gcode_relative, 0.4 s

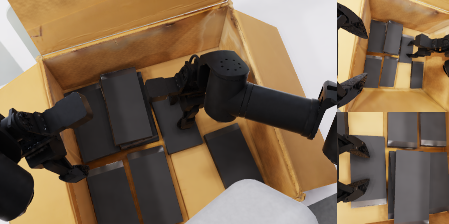R 456 -109 25, 1 26 -96, 99 -12 -3, 60. L 400 140 271, 1 -34 -94, -100 -3 0, 92. Camera 148 47 1132, 28 -12 -95, -40 -92 0

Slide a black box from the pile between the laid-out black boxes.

T1 G91 G1 X-47.3 Y5.7 Z-0.3 A0.7 B1.0 C0.2 S59.7
T2 G91 G1 X0.0 Y0.0 Z0.0 A0.0 B0.0 C0.0 S91.4
